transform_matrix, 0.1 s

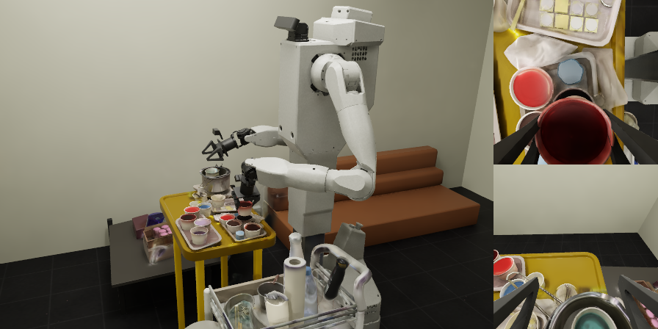R 441 -249 226, 93 0 -36, 0 -100 0, 89. L 364 81 91, 1 -34 -94, -100 -2 -1, 64. Camera 942 1774 937, -31 -89 -34, -94 33 0
right matrix: 0.363 -0.002 0.932 0.441 0.002 -1.000 -0.003 -0.249 0.932 0.003 -0.363 0.226; gripper: 0.089
left matrix: 0.013 -1.000 0.010 0.364 -0.940 -0.015 -0.342 0.081 0.342 -0.005 -0.940 0.091; gripper: 0.064

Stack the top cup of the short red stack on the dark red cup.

right matrix: 0.363 -0.003 0.932 0.441 0.002 -1.000 -0.004 -0.249 0.932 0.003 -0.363 0.226; gripper: 0.090
left matrix: 0.011 -1.000 0.005 0.363 -0.938 -0.012 -0.348 0.080 0.348 -0.001 -0.938 0.087
